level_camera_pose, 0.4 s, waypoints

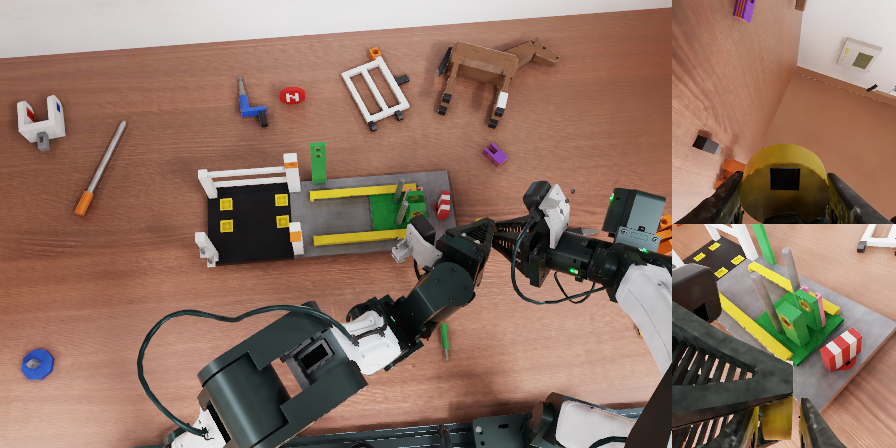R 246 780 261, -77 48 43, 59 26 76, 19. L 230 784 262, 62 25 74, -4 -94 35, 35. Camera 910, 1 94 33, 100 -1 0
R562695315423548543559526576019 L557696316562525574496406535035

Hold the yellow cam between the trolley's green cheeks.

R561694315423548543559526576000 L557696316560525576496406534022
